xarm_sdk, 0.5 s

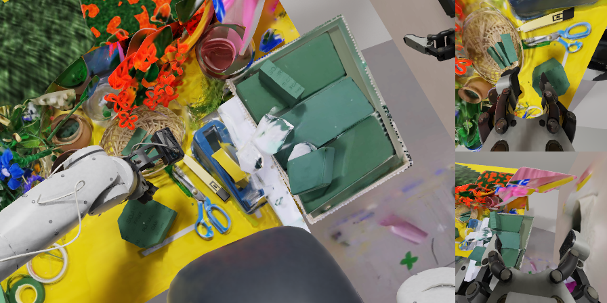R 447 -473 383, 81 21 -55, 27 -96 3, 121. L 394 104 127, 6 -25 -97, -98 -20 -1, 36. Camera 180 4 1281, 18 -7 -98, -35 -94 0
right.set_servo_cartesian([446.8, -473.4, 383.5, 176.9, -56.4, 18.3])
right.set_gripper_position(850)
left.set_servo_cartesian([394.5, 103.7, 127.1, -179.4, -14.9, -78.4])
left.set_gripper_position(254)

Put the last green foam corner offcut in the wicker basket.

right.set_servo_cartesian([446.8, -473.4, 383.6, 177.1, -56.3, 18.1])
left.set_servo_cartesian([341.6, 73.0, 106.6, -180.1, -0.1, -89.5])
left.set_gripper_position(262)
